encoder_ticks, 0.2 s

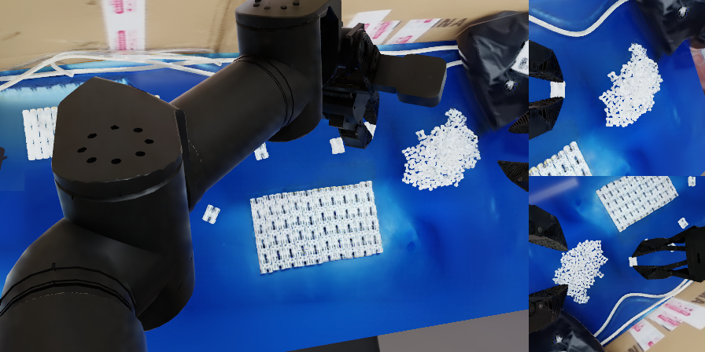R joints 28 -57 3 -134 -4 56 42, 266 -285 141, 18 29 -94, 86 -51 0, 43. L joints -47 1 -88 -46 4 6 -48, 332 -152 16, -23 -50 -84, -91 42 0, 19. Camera 184 179 851, 11 -20 -97, -14 -97 19
2369,1405,2081,521,2001,2685,2521,43,1516,2054,1051,1521,2091,2119,1499,19

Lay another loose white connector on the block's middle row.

2369,1405,2081,521,2001,2685,2521,45,1516,2054,1051,1520,2092,2121,1498,12
